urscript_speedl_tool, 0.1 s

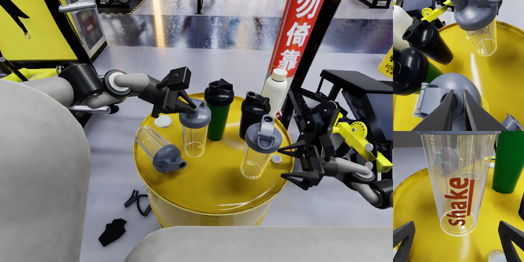R 263 480 342, -98 10 18, 18 0 98, 89. L -12 322 399, 81 58 13, -14 40 -91, 11. Base. Camera 545, 0 71 70, 100 -1 0

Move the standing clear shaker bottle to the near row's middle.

speedl(in_tool([0.000, 0.000, 0.000, 0.00, 0.00, 0.00]), a=5) # right
rq_move(1) # right
speedl(in_tool([0.071, 0.056, 0.059, -0.19, 0.15, 0.11]), a=5) # left
rq_move(255) # left
set_base([0.000, 0.000, 0.00])
